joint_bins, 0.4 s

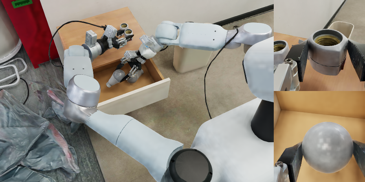R joints 15 72 -61 61 48 -11 -46, 592 151 412, 5 77 -64, 99 5 14, 58. L joints 151 61 -83 -46 -106 -19 56, 718 38 525, 31 -93 -21, -95 -32 0, 46. Camera -124 414 1393, 51 -25 -82, -44 -90 1

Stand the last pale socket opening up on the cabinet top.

118 137 124 114 124 139 132 43 140 136 127 140 127 122 130 0
